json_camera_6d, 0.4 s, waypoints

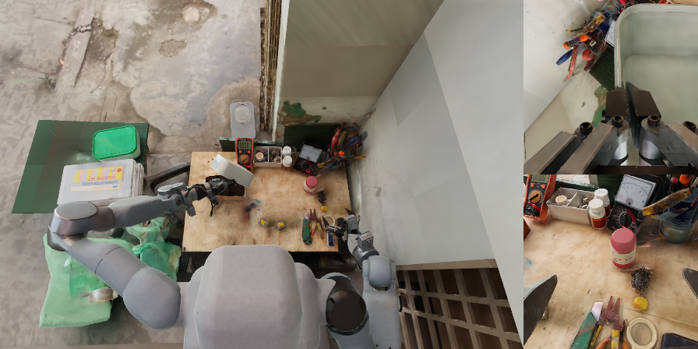R 291 153 1094, -27 -52 81, 95 -29 13, 101. L -106 21 1174, 87 -28 40, -48 -29 83, 3. Camera 1337, 0 -35 -94
{"right": {"position": [0.291, 0.153, 1.094], "rotation": [-0.166, -0.807, -0.567, 0.950, -0.286, 0.128], "gripper": 0.101}, "left": {"position": [-0.106, 0.021, 1.174], "rotation": [0.119, 0.913, 0.391, -0.475, -0.293, 0.829], "gripper": 0.003}}

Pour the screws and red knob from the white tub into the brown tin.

{"right": {"position": [0.291, 0.153, 1.094], "rotation": [-0.166, -0.807, -0.567, 0.950, -0.286, 0.128], "gripper": 0.101}, "left": {"position": [-0.122, 0.034, 1.180], "rotation": [0.128, 0.881, 0.455, -0.413, -0.370, 0.833], "gripper": 0.000}}
